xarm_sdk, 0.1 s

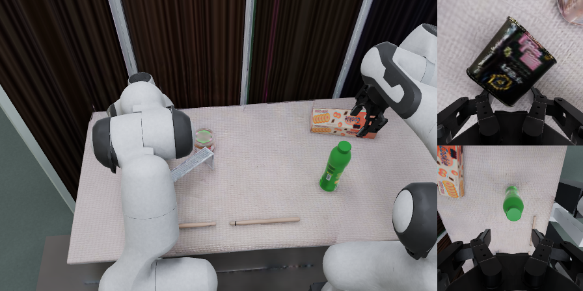R 414 -322 343, 0 26 -97, -100 1 0, 66. L 631 304 32, 1 -1 -100, -86 -51 0, 55. Camera -263 142 1229, 58 -5 -81, -9 -100 0
right.set_servo_cartesian([413.8, -321.5, 343.0, 179.9, 15.0, -90.8])
right.set_gripper_position(664)
left.set_servo_cartesian([630.8, 303.6, 32.5, 179.9, -0.8, -59.7])
left.set_gripper_position(552)

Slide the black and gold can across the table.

right.set_servo_cartesian([413.7, -321.9, 343.0, 179.9, 15.0, -90.8])
left.set_servo_cartesian([660.5, 263.6, 31.1, 180.3, -0.2, -58.8])
left.set_gripper_position(551)
